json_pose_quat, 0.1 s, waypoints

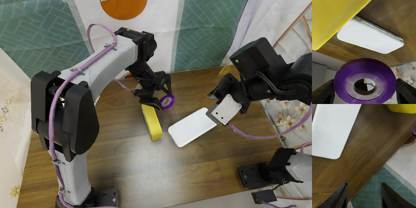R 230 -140 216, 37 28 -88, 56 69 46, 34. L 276 13 166, -37 -49 -79, 82 -57 -3, 67. Camera 3 86 665, 47 -7 -88, -16 -99 0
{"right": {"position": [0.230, -0.140, 0.216], "rotation": [0.128, 0.339, 0.910, 0.203], "gripper": 0.034}, "left": {"position": [0.276, 0.013, 0.166], "rotation": [0.139, 0.837, 0.440, -0.293], "gripper": 0.067}}

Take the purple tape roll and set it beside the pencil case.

{"right": {"position": [0.224, -0.139, 0.209], "rotation": [0.114, 0.340, 0.912, 0.198]}, "left": {"position": [0.273, -0.028, 0.175], "rotation": [0.181, 0.822, 0.399, -0.364], "gripper": 0.050}}
